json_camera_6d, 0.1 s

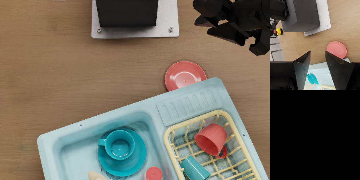R 138 -123 692, -58 6 81, 76 40 51, 33. Camera 787, 0 -36 -93
{"arm": {"position": [0.138, -0.123, 0.692], "rotation": [0.290, -0.916, 0.277, 0.764, 0.396, 0.509], "gripper": 0.033}}

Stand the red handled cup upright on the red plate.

{"arm": {"position": [0.149, -0.102, 0.692], "rotation": [0.526, -0.800, 0.290, 0.703, 0.600, 0.381], "gripper": 0.034}}
